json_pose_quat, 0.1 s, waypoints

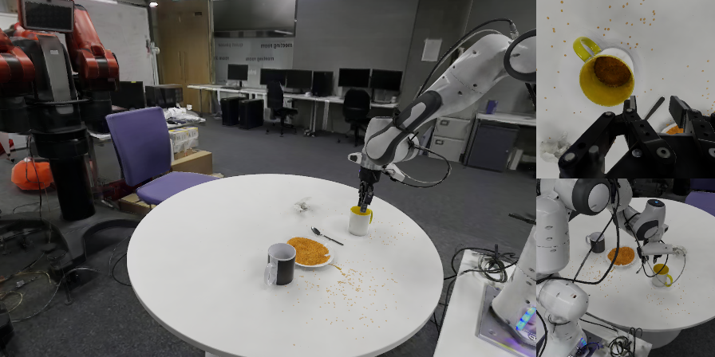R 508 -129 145, 4 2 -100, -53 85 0, 46. Camera 176 876 659, 57 -73 -38, -78 -63 3
{"arm": {"position": [0.508, -0.129, 0.145], "rotation": [0.022, -0.276, 0.961, 0.005], "gripper": 0.046}}

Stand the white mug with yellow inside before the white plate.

{"arm": {"position": [0.505, -0.148, 0.141], "rotation": [0.005, -0.315, 0.949, 0.002]}}
